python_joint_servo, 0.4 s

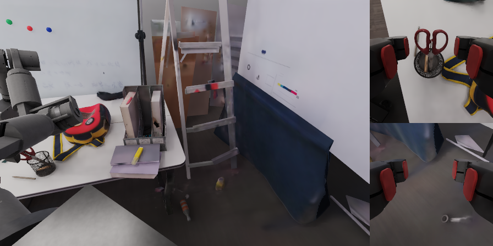R joints 108 -98 87 44 -35 -16 -148, 713 -413 -215, 76 -1 -65, -1 -100 0, 106. L joints -148 -48 52 -60 34 111 -54, 254 996 153, -14 33 -93, 85 52 5, 106. Torso joints 504. Base. Head 31 35. Camera 123 27 731, 70 42 -57, 51 -86 0
right.servo_j([1.887, -1.713, 1.518, 0.776, -0.606, -0.272, -2.584])
right.gripper.move(0.106)
left.servo_j([-2.578, -0.831, 0.911, -1.048, 0.593, 1.931, -0.942])
left.gripper.move(0.106)
torso.move(0.504)
base.move(0.000, 0.000, 0.000)
head.move(0.542, 0.617)

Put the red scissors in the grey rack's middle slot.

left.servo_j([-2.510, -0.820, 0.865, -1.010, 0.550, 1.864, -0.963])
head.move(0.540, 0.618)
